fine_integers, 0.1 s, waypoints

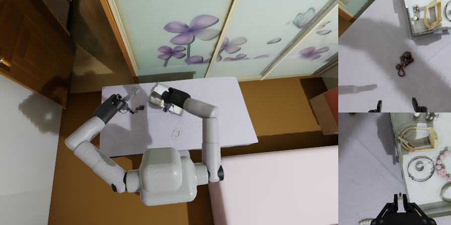R 481 -39 70, 1 1 -100, 72 -70 0, 10. L 493 261 116, 15 2 -99, -65 -75 -11, 69. Camera 44 -22 1285, 32 -2 -95, -9 -100 -1
48111,-3913,6968,-28919,-12222,-188,1046,49313,26075,11568,-28718,10713,-2153,6941

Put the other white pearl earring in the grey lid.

49430,-5391,6704,-28921,-12289,-188,0,49324,26065,11571,-28768,10640,-2162,7026
